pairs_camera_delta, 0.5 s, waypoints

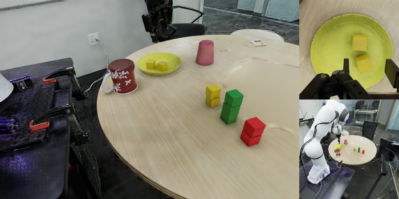R 38 -229 687, 10 80 59, -65 50 -57, 54. Camera 375, -9 -79 -61

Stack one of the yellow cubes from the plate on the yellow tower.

position x=+9 y=+58 z=+40 rotation rx=+1.0 ry=+1.4 rz=+2.3 grip=+1
